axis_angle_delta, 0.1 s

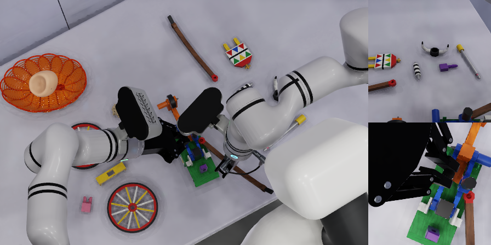R 227 -22 59, 4 0 -100, 29 -96 1, 8. L 315 38 96, -10 -70 -71, -99 13 1, 10. Camera 14 224 1205, 28 -17 -94, -53 -85 0

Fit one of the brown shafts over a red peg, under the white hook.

right position: 0.0 0.0 -0.5; rotation: 0.28 -0.18 0.94 0.2; gripper: 0.0
left rotation: -0.14 0.45 -0.88 0.1; gripper: 0.0
